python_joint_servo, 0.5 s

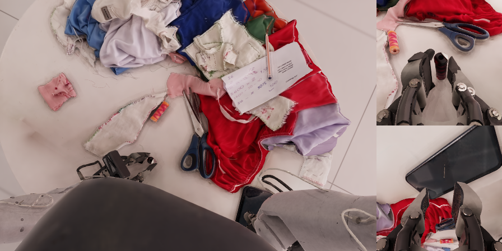R joints 14 -79 -73 -109 -163 -20 -14, 240 -174 62, 1 1 -100, -90 44 0, 33. L joints 96 -57 -34 -73 64 12 43, 245 130 49, 82 -53 -23, -54 -84 0, 17. Camera 192 -1 1118, 16 8 -98, 42 -91 0
right.servo_j([0.244, -1.375, -1.267, -1.911, -2.846, -0.356, -0.240])
right.gripper.move(0.033)
left.servo_j([1.669, -0.990, -0.602, -1.266, 1.114, 0.214, 0.750])
left.gripper.move(0.017)

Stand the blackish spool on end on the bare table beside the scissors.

right.servo_j([0.200, -1.455, -1.319, -1.852, -2.793, -0.334, -0.178])
right.gripper.move(0.032)
left.gripper.move(0.001)
